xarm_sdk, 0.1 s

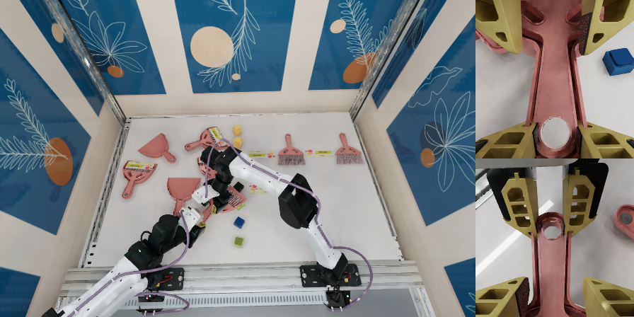R 218 112 109, -43 43 -79, 71 71 0, 38. L 177 147 73, 59 -58 -56, -70 -72 0, 23. Camera -140 6 974, 55 0 -84, -2 -100 -1
right.set_servo_cartesian([217.9, 111.8, 109.0, 179.8, -37.5, 135.0])
right.set_gripper_position(349)
left.set_servo_cartesian([176.7, 147.3, 73.2, 179.6, -56.2, -43.8])
left.set_gripper_position(214)

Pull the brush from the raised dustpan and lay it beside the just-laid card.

right.set_servo_cartesian([212.3, 113.9, 101.8, 180.7, -38.8, 134.5])
right.set_gripper_position(350)
left.set_servo_cartesian([176.8, 147.2, 73.4, 179.5, -56.4, -43.8])
left.set_gripper_position(0)
